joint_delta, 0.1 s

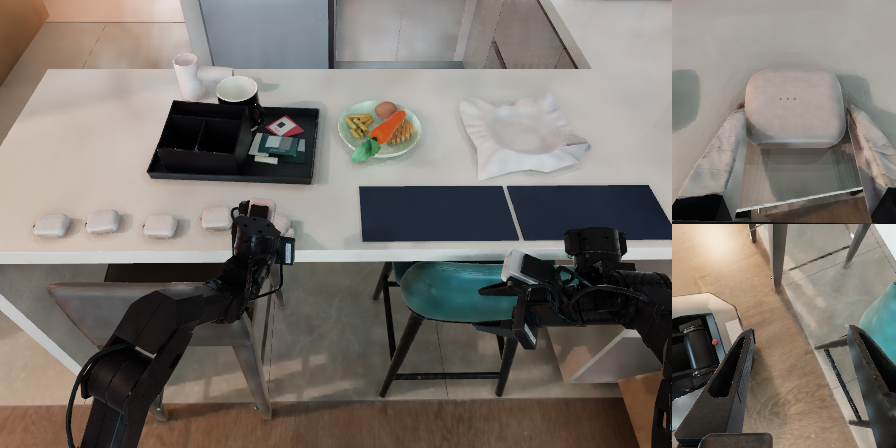R joints -2 112 -86 46 49 -64, 361 -222 91, 25 75 -62, 95 -33 -1, 59. L joints -23 138 -83 -25 15 -9, 560 138 13, 90 -9 -42, -10 -99 -1, 60. Camera 1 2 749, 62 1 -79, 4 -100 1

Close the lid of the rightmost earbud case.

R500500500500500500501 L501495506499497496513
